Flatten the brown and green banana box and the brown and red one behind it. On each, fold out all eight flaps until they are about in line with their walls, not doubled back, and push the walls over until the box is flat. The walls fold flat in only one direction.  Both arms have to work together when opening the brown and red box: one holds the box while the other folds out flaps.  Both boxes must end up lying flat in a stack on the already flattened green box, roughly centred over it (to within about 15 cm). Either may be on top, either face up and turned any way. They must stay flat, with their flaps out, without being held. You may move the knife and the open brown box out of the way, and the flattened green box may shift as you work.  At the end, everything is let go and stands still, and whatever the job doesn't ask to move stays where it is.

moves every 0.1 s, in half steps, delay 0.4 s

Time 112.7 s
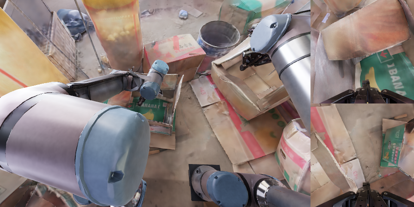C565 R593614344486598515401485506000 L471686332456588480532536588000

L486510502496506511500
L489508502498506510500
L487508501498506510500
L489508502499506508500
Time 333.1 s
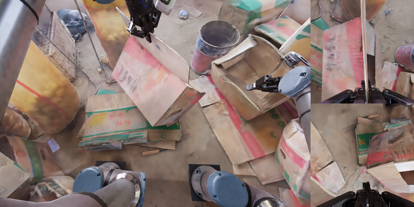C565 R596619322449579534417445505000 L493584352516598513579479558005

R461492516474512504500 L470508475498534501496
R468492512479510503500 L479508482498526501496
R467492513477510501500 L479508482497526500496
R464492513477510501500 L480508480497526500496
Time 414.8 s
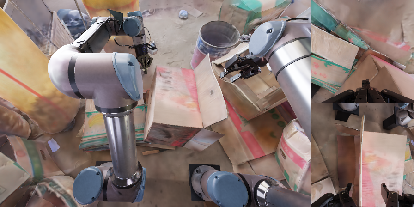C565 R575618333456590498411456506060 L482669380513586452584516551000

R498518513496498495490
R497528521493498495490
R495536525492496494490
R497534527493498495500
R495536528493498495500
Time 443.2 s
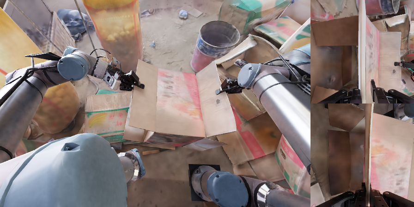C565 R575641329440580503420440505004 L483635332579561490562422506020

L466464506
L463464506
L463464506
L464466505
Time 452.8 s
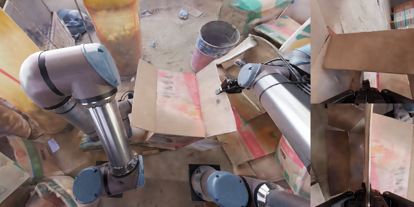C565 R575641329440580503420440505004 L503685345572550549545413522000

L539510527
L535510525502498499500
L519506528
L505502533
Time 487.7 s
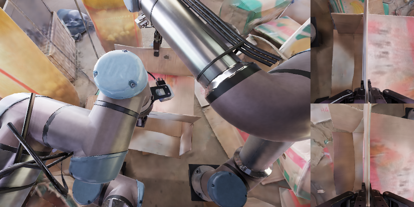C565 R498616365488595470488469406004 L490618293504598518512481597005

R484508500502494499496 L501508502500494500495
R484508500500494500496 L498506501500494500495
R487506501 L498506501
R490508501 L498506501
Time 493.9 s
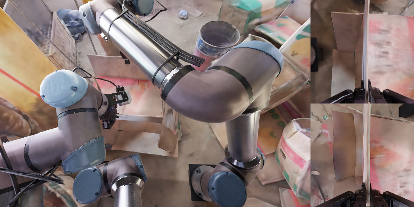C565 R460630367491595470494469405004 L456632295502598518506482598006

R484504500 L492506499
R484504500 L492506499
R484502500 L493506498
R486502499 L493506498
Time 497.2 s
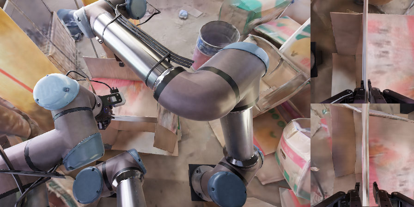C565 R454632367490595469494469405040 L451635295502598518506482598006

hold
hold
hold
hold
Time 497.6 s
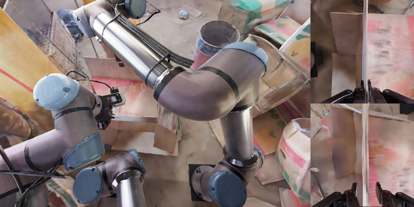C565 R454632367491595470493469405040 L451635295502598518506482598006

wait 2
R510492502
R521486503
R530480503
R538472507
R541468507
R543468507
R545466509
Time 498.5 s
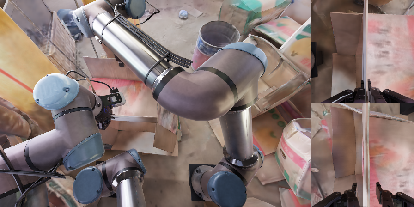C565 R455632367491595469493469405040 L450635295502598518506482598005

R539468508
R541468507503500503500 L490506501
R541468504 L482514500
R544468501505502503500 L474520501
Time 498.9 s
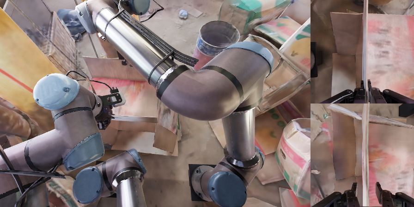C565 R459629368491595469493469405040 L450635295502598518506482598005

R545472500505502503500 L469528501
R547472499507504502500 L466530501
R544472499507504502500 L467530499
R537478497508504503500 L467532499
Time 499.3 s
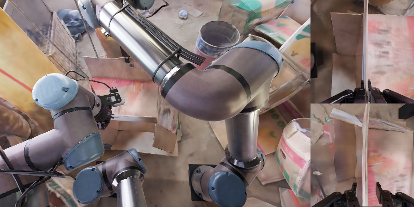C565 R464625368491595470494469405040 L449635295502598518506482598005

R530484495512506505500 L467532499
R523490493515508505500 L466534501
R521494490519510507500 L466536501
R518496490519510507500 L466536501
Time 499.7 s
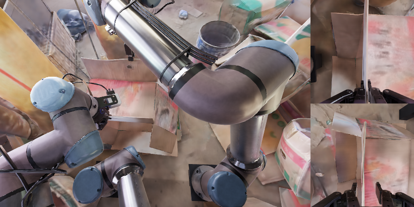C565 R469622368489596472493472404040 L445639295502598518506482598005

R515496490518510505500 L472532501
R512496487518510505500 L472534501
R512498487519510507500 L473536500
R512498484519510507500 L472538501
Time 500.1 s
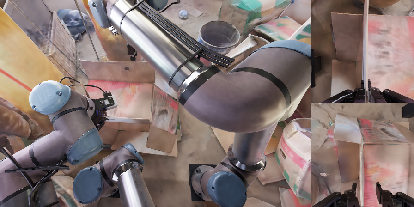C565 R471621367486597479490478403040 L441642295502598518506482598005

R512500484521510508500 L470540499
R512500484521510508500 L470542499
R511500485517508507500 L474536501
R511500485517508507500 L476538500
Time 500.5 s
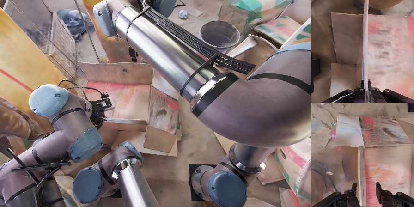C565 R473621366483598487487485402040 L437646295502598518506482598005

R512500484518508505500 L479540500
R512500484519510507500 L477542498
R514500483521510508500 L477544498
R514500483521510508500 L477546498
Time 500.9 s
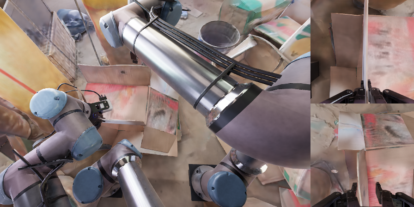C565 R474621364479598495483492402040 L434650296502598518506482598005

R511500485517510507500 L482538500
R511500485518510505500 L483540499
R511500485519510507500 L484542500
R512500484519510507500 L483544499
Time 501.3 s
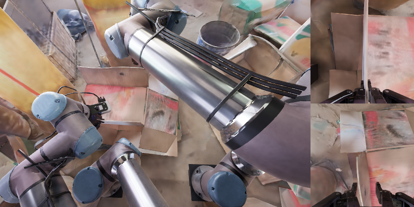C565 R475622362477597504480499402040 L431655296502598518506482598005

R512498484521510508500 L483546499
R514500483521510508500 L483548499
R511498485517508507500 L487542498
R511500485517508507500 L489542499
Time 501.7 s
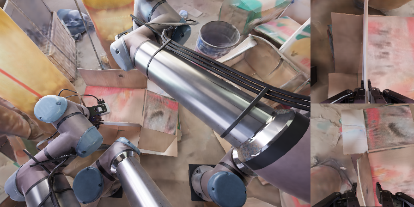C565 R476622361474596512476506403040 L428659296502598518506482598005

R511500485518508505500 L489544499
R512500484519510507500 L489546499
R514500483521510508500 L489548499
R514500483521512508500 L490550498
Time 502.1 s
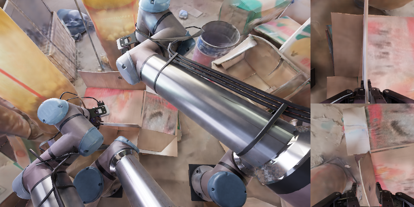C565 R477622359472594521472512405040 L426664296502598518506482598005

R511500485517510507500 L492542497
R509500489512506505500 L493544498
R508498493508504503500 L493544498
R505498496 L493548498
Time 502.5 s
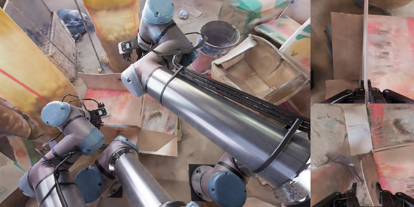C565 R479622357470591529468519407040 L425670296502598518506482598005

R503498497 L493550498
L495552497
L496544498
L497532497499500498535
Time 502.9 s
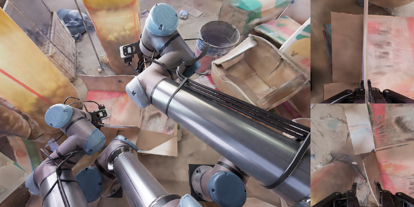C565 R479622356469589534465523409040 L423674296502598518506482598005

L500520497499500498535
L500512497499500498535
L502508499499500498535
L502504499499500498522
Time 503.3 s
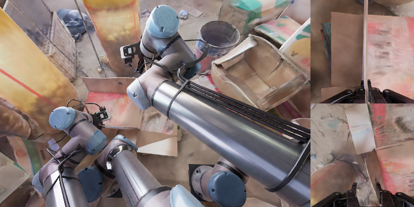C565 R480622356469588535464523410040 L423680296502598518506482598005

L502504499500500500507
hold
hold
hold
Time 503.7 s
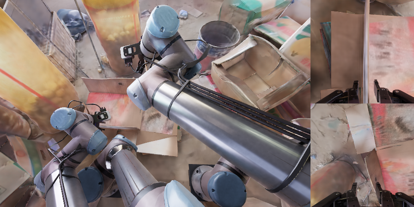C565 R480622355469588535464523410040 L422681296503598517506482598040

hold
hold
hold
hold
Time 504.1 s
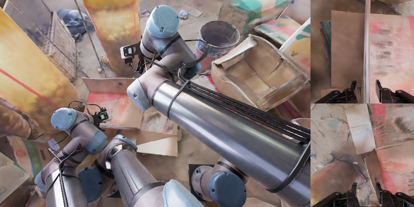C565 R480622355469588535464523410040 L423682296503598517506482598041

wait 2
L500488497
L499476496
L499464493
L499456493
L499452493
L499462496
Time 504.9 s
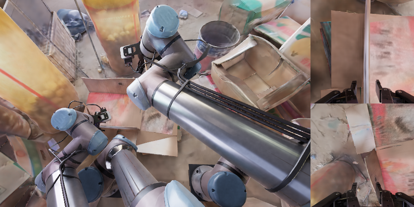C565 R480622355469588535464523409040 L423681296502598518506482598041

L499462496
L498460494
L498456494
L499454493
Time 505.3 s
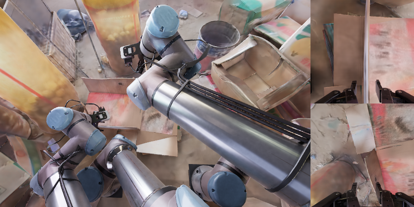C565 R480622356469588535464523409040 L423676295502598517506482598041

L499452493
L500462503488506492460
L502472514477514486460
R496512501500500500460 L502484517474516483460
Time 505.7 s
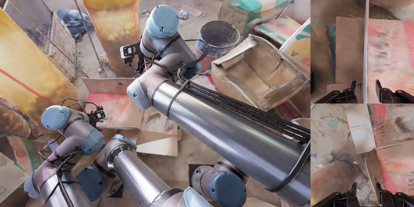C565 R480622356469588535464523410040 L422671294502598517506482598041

R489522502500500500460 L503492519476514484490
R483532502500500500460 L502496517481512487474
R479540503 L502498514484510490489
R474544501499500498472 L501500513485508492500
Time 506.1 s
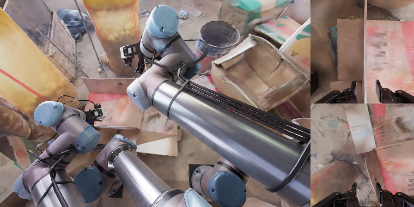C565 R480622356469588535464523410040 L422667294506599512509487599026

R474546501499500498486 L501500513486508491500
R474546501 L501500510486508491500
R476542500 L501500510488506492500
R477540501 L501498510489506494500
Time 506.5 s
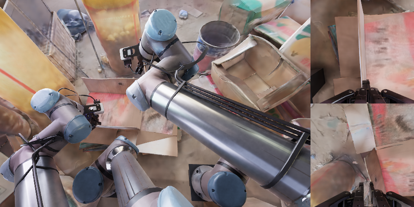C565 R478625356469588535464523410000 L423666296512599504513495599001

R479538500 L499498508489506494500
R482534500 L501498507490506495500
R482532500 L501500507492506494500
R483530499 L501500507493504495500
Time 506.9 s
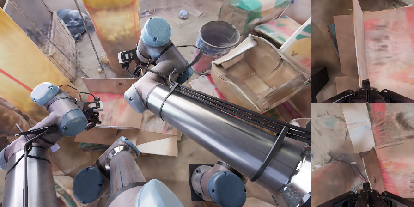C565 R475630356469589535464523410000 L423666297516599498516500599001

R484528500 L501500507493504495500
R486524499 L500500506493504495500
R487522501 L500500506495504497500
R489520499 L501500504495502497500
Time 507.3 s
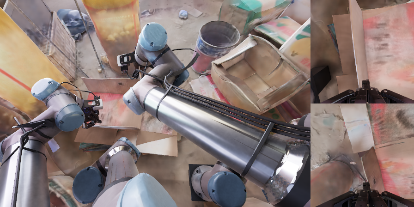C565 R473634357469589535464523410000 L423666298518598494518503598001

R489518499 L501500504495502497500
R490518498
R492516499 L500498503
R492516499 L500498503496502498500
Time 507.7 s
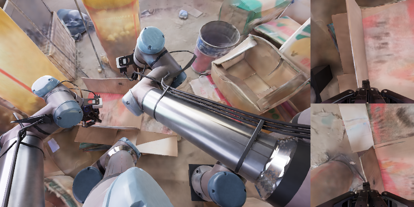C565 R472636357469589535464523410000 L423666299519598491520505598001

R493514498
R493512498 L500500503
R493512498
R493512498 L500500503499502498500
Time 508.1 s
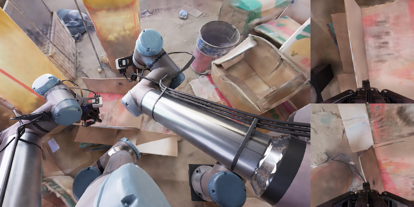C565 R471638357469589535464523410000 L423666299520597489521506598001

R494510500
R494510500
R494510500 L501500502499502498500
R494510500
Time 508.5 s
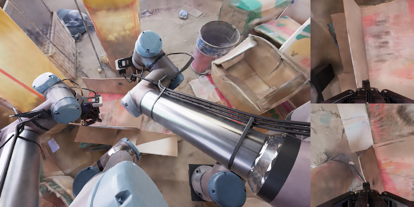C565 R470639357469589535464523410000 L423666299521597488521508597001

R495510497 L501500502497502497500
R495510497
R495510497
R496510498
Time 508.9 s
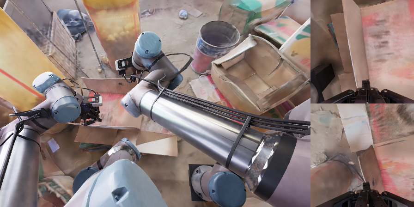C565 R469640357469589535464523410000 L423666300521597487522508597001

R496508498
R496506498
R496506498
R499504498
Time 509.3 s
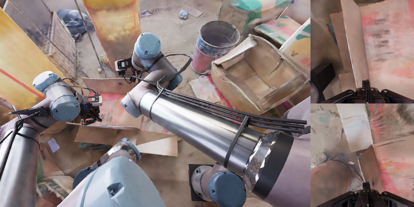C565 R469641357469589535464523410000 L423666300522596486523509597001

R499504498
hold
hold
R494510500 L500500503496502498500
R489520502 L500500506493504498500
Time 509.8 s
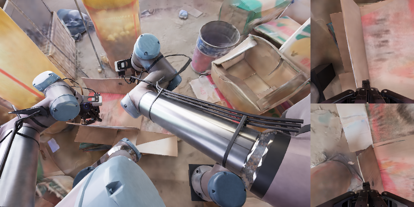C565 R469642357469589535464523410000 L423666300522596486523509597001

R483530502 L501500507490506495500
R479536503 L499500508489506494500
R477540504 L499500508488506492500
R477542504 L499500508488508492500
R477542504 L501500510486508491500
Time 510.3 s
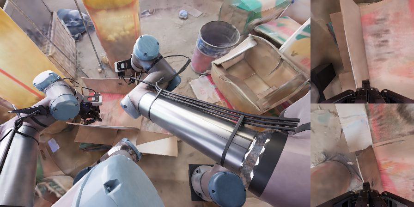C565 R468643357469589535464523409000 L423666300523596484524510597001

R479538503 L501500507488508492500
R479538503 L501502507488508492500
R479538503 L501504507489506494500
R479540503 L501504507489506494500
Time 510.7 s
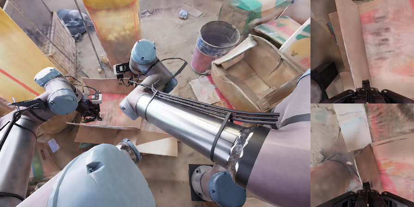C565 R465648357469589535464523409000 L423666301525594479527514595001

R479542503 L501506507489506494500
R479544503 L501506507488508492500
R479544503 L499506508488508492500
R479544503 L499506508488508492500
